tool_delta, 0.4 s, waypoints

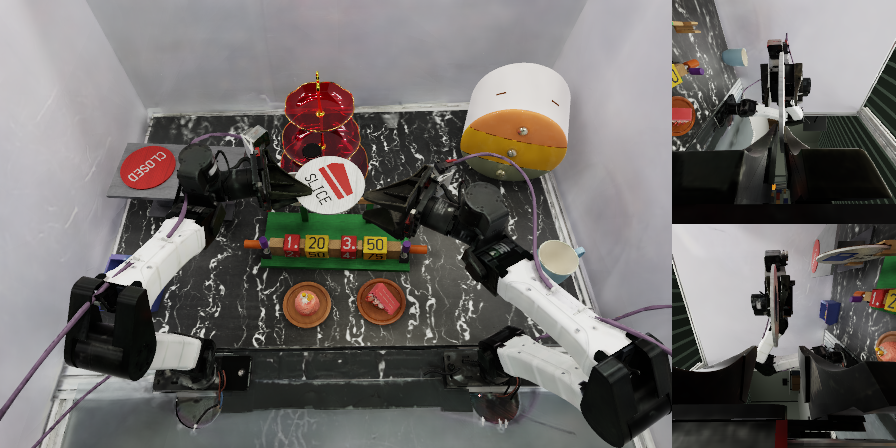R 50 642 420, -87 2 50, 0 100 -3, 54. L -71 636 450, 98 0 18, 0 -100 0, 4. Camera 940, -2 86 51, 100 2 0

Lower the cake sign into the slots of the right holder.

R499499514500500500501 L503496500501501497496
